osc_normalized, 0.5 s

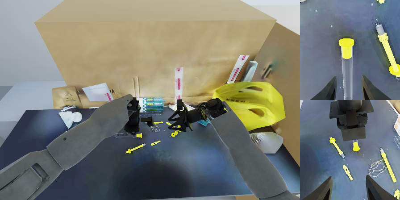R 567 -42 157, 1 84 -54, 99 -9 -12, 45. L 584 142 62, -1 -1 -100, -100 2 1, 34. Base. Camera 159 60 742, 69 0 -72, 0 -100 1

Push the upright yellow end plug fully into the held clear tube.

[0.000, 0.000, 0.000, 0.000, 0.000, 0.000, -0.03, 0.039, 0.023, 0.059, 0.003, -0.025, 0.008, 0.23, 0.000, 0.000, 0.000]
